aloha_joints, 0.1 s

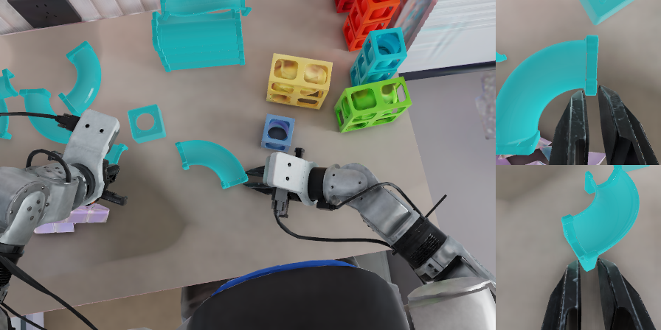R joints -4 -27 31 -11 6 14 37, 211 -4 12, 31 83 -47, 94 -35 -1, 11. L joints -41 76 -33 -16 -87 73 11, 260 201 54, 30 -16 -94, -50 -86 -1, 8. Camera 99 22 709, 19 -4 -98, -20 -98 0
[-0.715, 1.327, -0.570, -0.278, -1.522, 1.274, 0.184, 0.10, -0.065, -0.479, 0.533, -0.197, 0.103, 0.241, 0.653, 0.14]

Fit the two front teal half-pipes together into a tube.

[-0.716, 1.330, -0.567, -0.274, -1.526, 1.269, 0.171, 0.00, -0.065, -0.479, 0.533, -0.197, 0.103, 0.241, 0.653, 0.00]
